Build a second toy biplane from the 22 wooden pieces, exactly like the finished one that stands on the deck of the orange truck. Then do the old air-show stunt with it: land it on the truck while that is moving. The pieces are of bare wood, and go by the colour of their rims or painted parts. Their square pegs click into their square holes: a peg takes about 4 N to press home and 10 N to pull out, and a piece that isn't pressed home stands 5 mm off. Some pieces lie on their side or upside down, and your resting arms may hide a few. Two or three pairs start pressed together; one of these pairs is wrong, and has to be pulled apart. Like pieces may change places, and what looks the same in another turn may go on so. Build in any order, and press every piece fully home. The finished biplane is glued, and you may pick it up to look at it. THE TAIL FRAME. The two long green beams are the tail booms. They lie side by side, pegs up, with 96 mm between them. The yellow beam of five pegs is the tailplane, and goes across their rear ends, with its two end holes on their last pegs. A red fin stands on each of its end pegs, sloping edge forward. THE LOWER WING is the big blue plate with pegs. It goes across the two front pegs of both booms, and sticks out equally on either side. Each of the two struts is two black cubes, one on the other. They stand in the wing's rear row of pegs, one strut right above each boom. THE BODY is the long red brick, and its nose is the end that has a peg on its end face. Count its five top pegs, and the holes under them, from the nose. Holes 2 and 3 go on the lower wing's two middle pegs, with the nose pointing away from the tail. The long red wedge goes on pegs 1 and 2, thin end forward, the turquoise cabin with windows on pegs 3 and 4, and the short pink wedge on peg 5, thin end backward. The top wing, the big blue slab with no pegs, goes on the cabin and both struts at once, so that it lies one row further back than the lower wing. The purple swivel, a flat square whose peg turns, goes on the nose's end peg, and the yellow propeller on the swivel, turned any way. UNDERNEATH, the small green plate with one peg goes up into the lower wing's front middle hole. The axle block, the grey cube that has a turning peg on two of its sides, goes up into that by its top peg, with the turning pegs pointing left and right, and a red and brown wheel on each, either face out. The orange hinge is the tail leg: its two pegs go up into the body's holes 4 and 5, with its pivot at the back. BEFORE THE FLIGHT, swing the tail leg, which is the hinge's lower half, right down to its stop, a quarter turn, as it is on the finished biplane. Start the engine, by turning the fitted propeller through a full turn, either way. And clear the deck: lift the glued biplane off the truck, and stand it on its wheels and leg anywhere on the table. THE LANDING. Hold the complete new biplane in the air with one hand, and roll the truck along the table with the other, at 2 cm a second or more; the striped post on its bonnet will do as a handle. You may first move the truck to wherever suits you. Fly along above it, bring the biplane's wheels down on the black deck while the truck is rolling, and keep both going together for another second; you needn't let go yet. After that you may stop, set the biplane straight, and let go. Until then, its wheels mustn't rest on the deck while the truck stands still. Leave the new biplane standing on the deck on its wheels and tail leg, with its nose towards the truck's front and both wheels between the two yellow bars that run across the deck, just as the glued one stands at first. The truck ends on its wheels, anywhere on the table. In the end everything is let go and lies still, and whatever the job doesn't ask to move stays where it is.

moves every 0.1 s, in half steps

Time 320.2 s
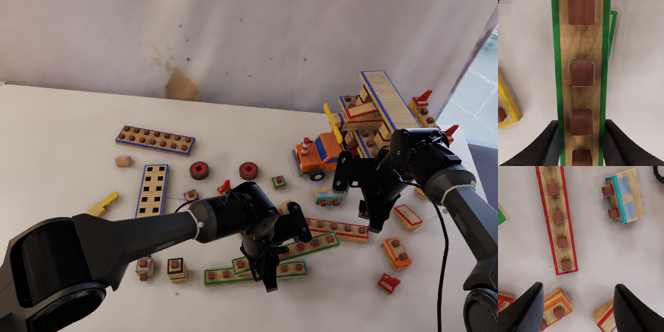C553 R557645339499598519530482594048 L505662317510599506524503403031

L537488444500510498490
L541490434500512498490
L533490449500510498490
L529492446500510498490
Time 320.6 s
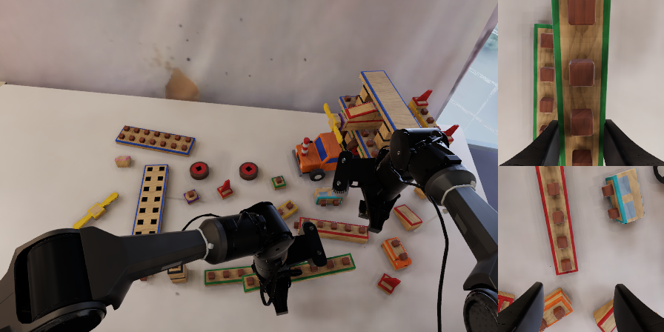C553 R557645339499598519530482594048 L511662307511599504516503401031

L528496440500510498490
L530498425500512500490
L522498442500508500490
L514508444498508502490
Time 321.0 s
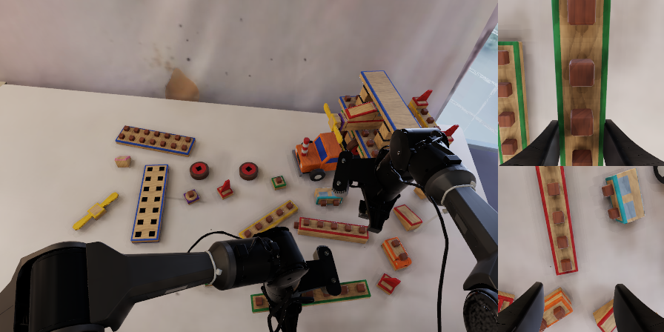C553 R557645339499598519530482594048 L515662296511599503509502400031

L508518438497510506490
L504526429497510508490
L492540443496508513490
L482546468496502513490
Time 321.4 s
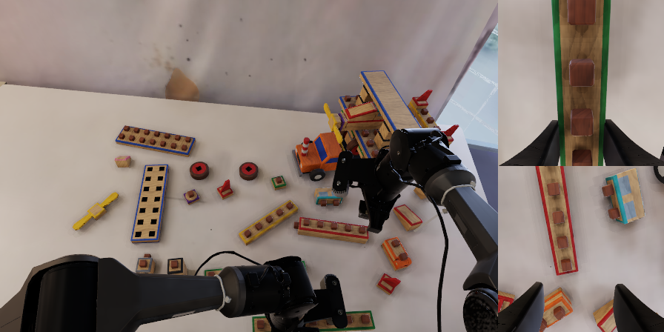C553 R557645339499598519530482594048 L515666287507600501503501400031

L476546489498500512490
L479538497497498508490
L490522499
L496518503
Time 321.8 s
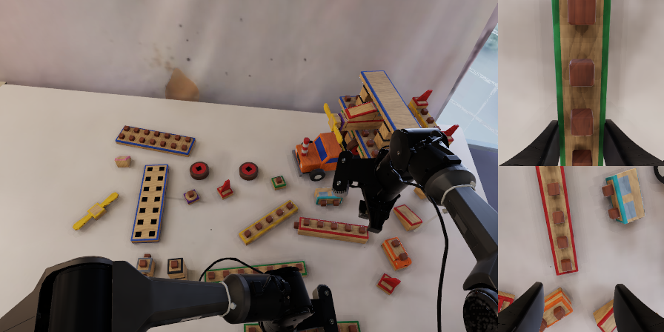C553 R557645339499598519530482594048 L511673285500600499502499400031

L501518504
L501518504
L501518504500498500490
L503518504
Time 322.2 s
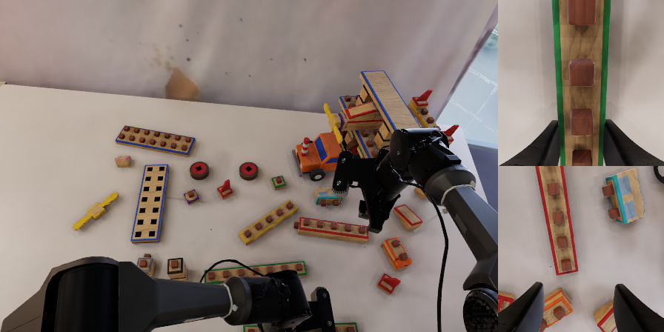C553 R557645339499598519530482594048 L511676285500600499502499400031

L503518504
L501516504
L501510504
L501502504
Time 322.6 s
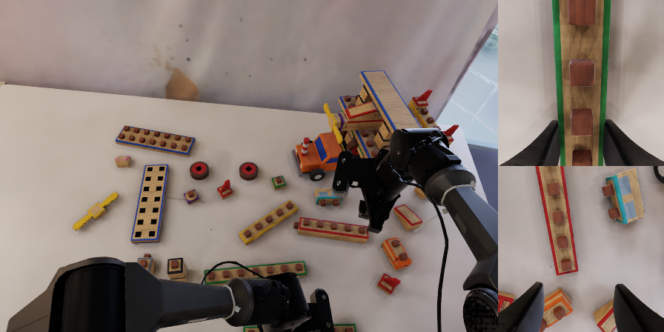C553 R557645339499598519530482594048 L511678285500600499502499400031

L501500504
L501502504
L501502504
L501502504
hold
L500498502500500500523
L500496500500500498523
L498476500500500500519
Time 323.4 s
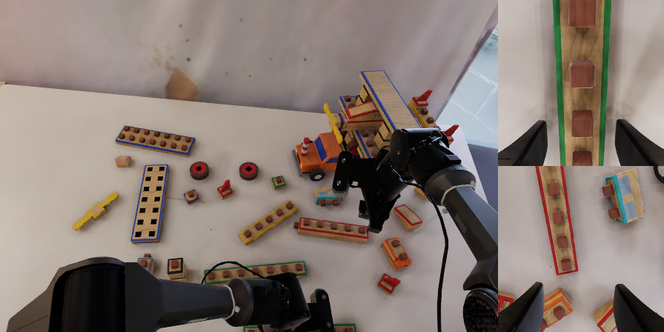C553 R557645339499598519530482594048 L511679285501600500502500400051

L496454501
L484434516500496498500
L474420534499494496500
L473432536499494494500
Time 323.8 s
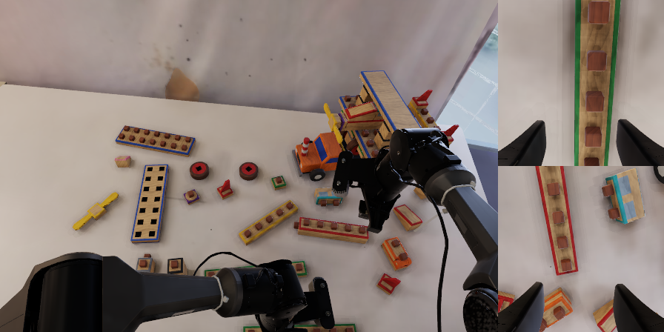C553 R557645339499598519530482594048 L510670288504600501505500400052

L459440538497492496500
L451446539497492494500
L443442542497490494500
L461458527497494496500
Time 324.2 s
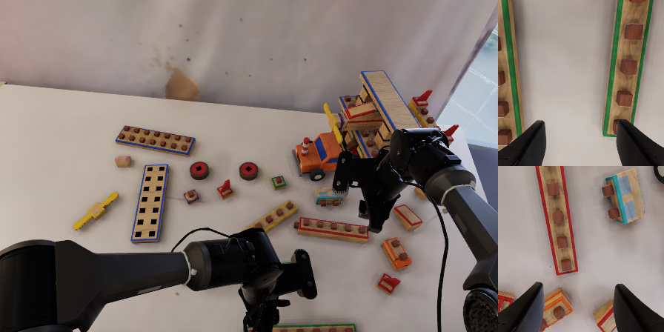C553 R557645339499598519530482594048 L504663295507600501509500400052

R486504498498496500500 L457460526499492494500
R473506498498494500500 L449458529499492494500
R461510495496492501500 L440450534501490490500
R447514493496490501500 L434448537501488490500
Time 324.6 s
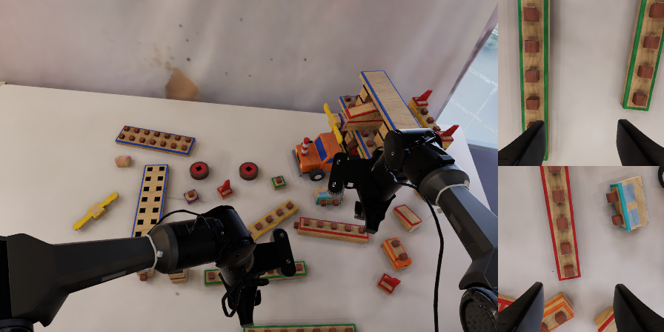C553 R554646339499598517527484595048 L495656302511599503515501401052

R438516492494490501500 L430450534503488490500
R434516491494490501500 L430452532503488490500
R455512492496492501500 L452466519501492492500
R448512487496492501500 L452468517503492492500
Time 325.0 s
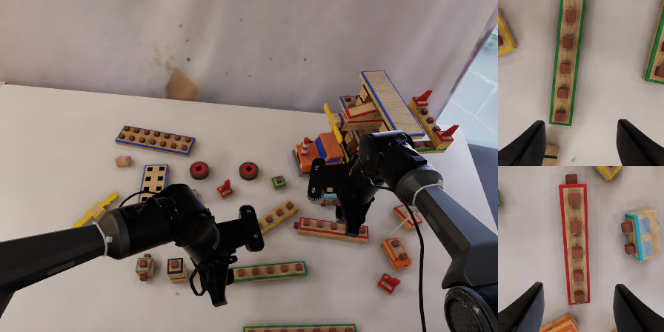C553 R545648338498599515521486597048 L485650308516599506522502402052

R437516482494490501500 L442468518503490492500
R424522478492488501500 L428464522505488489500
R443518484494490501500 L450472517503492492500
R443516480494490501500 L450476517505490491500
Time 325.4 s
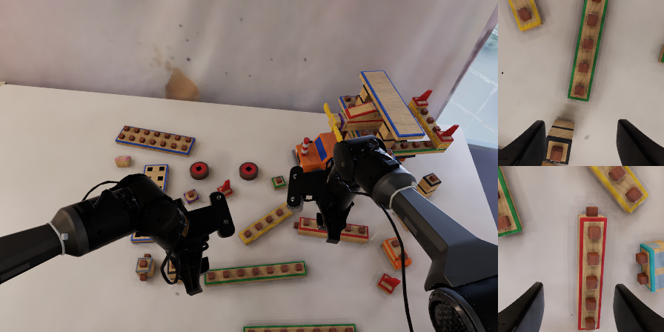C553 R536651335497599511515489598048 L475646311519598509528504404052

R434516477494488501500 L442478520505488491500
R425520472492488499500 L427476524507484491500
R440514476494490499500 L450480517505488493500
R444516473494490499500 L450486521505488493500
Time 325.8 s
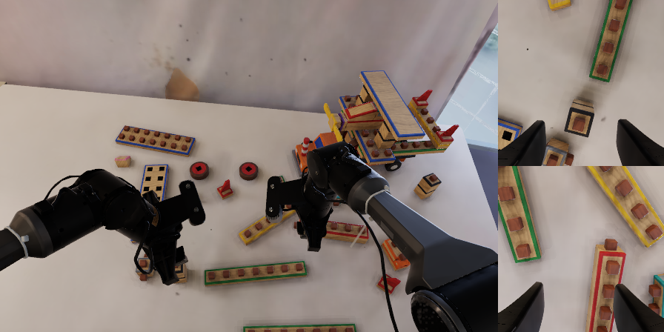C553 R527653332497600508509492599048 L465643315521597514535506407052

R439516468494490499500 L443488528505486493500
R430520463494488499500 L428490534507482493500
R446516471496490499500 L451490523505488495500
R447516469496490499500 L453494527503488495500
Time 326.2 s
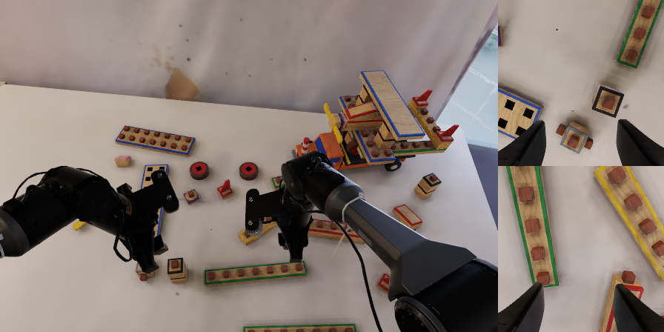C553 R517656327497600505502495600048 L454643320522596519544507411052

R444518463494490499500 L448498535501486496500
R438522458494488499500 L436500545502482498500
R451516466496490499500 L456500532502488498500
R455516468496492499500 L458506534500488498500
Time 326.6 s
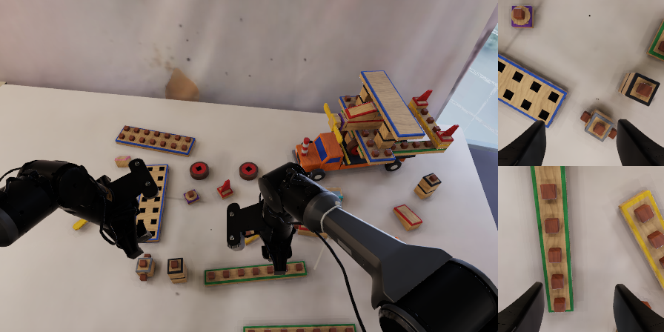C553 R509659322499600502495498600048 L445643326520595522552509415052

R457518468496492499500 L453510543498486498500
R453522464496490499500 L443514552498482498500
R462516473498492500500 L461506540500488498500
R473520481 L461508542500490498500
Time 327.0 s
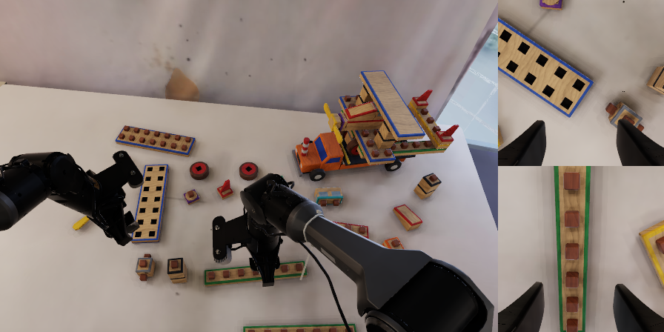C553 R503662317500600500490500600048 L437646333518596522559507420052

R480526487 L454512547497488496500
R484534486498498500500 L443516554495486497500
R488528487 L461510542498490498500
R490518487 L459512538498490498500
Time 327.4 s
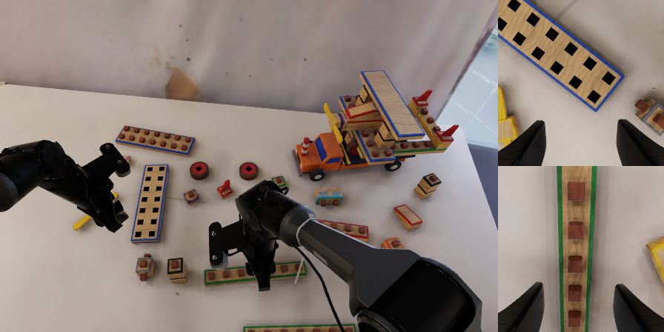C553 R502665316500600499490501599048 L428650339517596521565505424052

R493510491 L451516539497488496500
R495506493 L436522545497486496500
R495506493 L456514534499492496500
R495506493 L456514530499492496500
